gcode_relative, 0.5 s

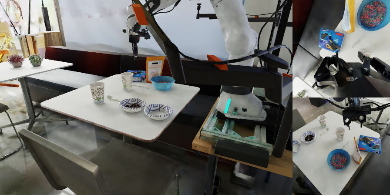R 696 -198 205, 11 -20 -97, -61 76 -22, 80. Camera -62 979 464, 46 -81 -38, -87 -49 0

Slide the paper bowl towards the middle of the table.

G91 G1 X-36.8 Y45.2 Z-0.3 A1.0 B-0.5 C-9.4 S79.9
